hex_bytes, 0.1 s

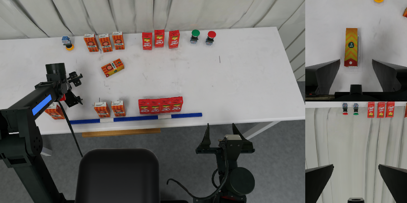R 217 666 196, -1 8 100, -100 0 -1, 79. L -391 839 450, -28 80 53, 88 -1 47, 64. Camera 927, 0 92 39, 100 0 0

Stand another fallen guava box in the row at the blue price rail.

8008008008008008000CD80C7E08298008008003BF
